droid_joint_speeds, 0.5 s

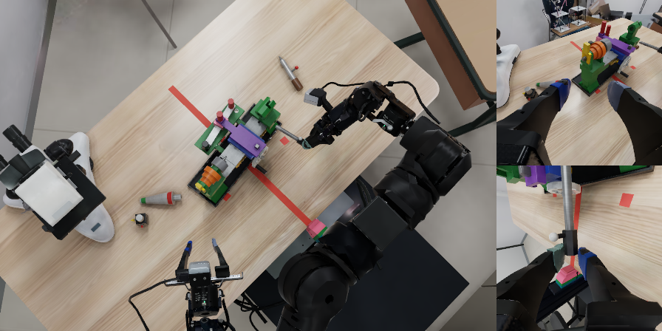R joints -5 31 -1 88 73 12 -65, 226 -116 121, 17 70 -69, 12 -71 -69, 16. L joints 46 -59 -11 93 -30 -30 -36, 215 238 218, 75 -61 -26, -63 -78 0, 44. Camera 67 239 1402, 17 -16 -97, -69 -72 0

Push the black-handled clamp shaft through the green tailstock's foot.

[-0.01, -0.13, 0.08, -0.13, -0.10, 0.08, 0.02, 1.00, 0.00, 0.00, 0.00, 0.00, 0.00, 0.00, 0.00, 0.56]
